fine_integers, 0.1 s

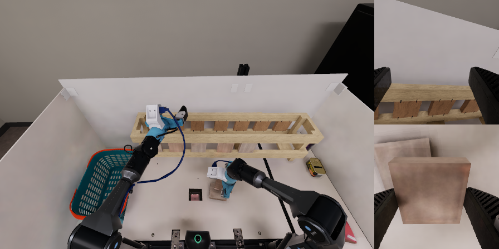R 270 -108 219, 18 2 -98, 95 -27 17, 77. L 469 140 539, 95 -30 -10, -26 -93 27, 94. Camera -49 71 1009, 67 1 -74, -1 -100 -2
27010,-10800,21886,24159,18416,2288,7694,46863,14010,53855,20856,-265,18020,9393

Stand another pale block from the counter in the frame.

29145,-13470,22532,25206,16082,4862,3674,46869,14016,53844,20859,-263,18024,9480
